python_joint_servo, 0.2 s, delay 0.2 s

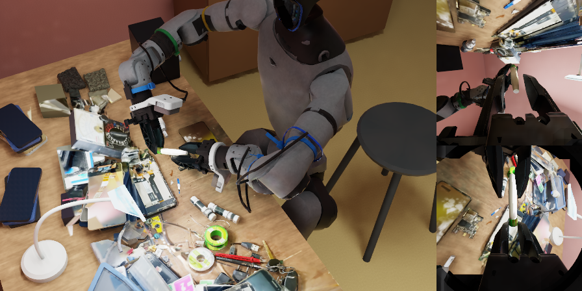R joints -50 -47 44 20 8 -26 63, 291 -64 100, 2 72 -69, 79 42 45, 14. L joints -85 49 -132 -25 112 34 -41, 255 -21 110, 60 -71 -35, 77 64 2, 32. Camera 503 693 983, -28 -60 -75, -91 42 1
right.servo_j([-0.871, -0.823, 0.764, 0.346, 0.148, -0.454, 1.101])
right.gripper.move(0.014)
left.servo_j([-1.488, 0.859, -2.304, -0.441, 1.954, 0.600, -0.724])
left.gripper.move(0.032)

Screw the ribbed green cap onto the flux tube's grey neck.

right.servo_j([-0.871, -0.823, 0.764, 0.346, 0.147, -0.454, 1.102])
right.gripper.move(0.000)
left.servo_j([-1.347, 0.891, -2.193, -0.480, 1.571, 0.797, -0.471])
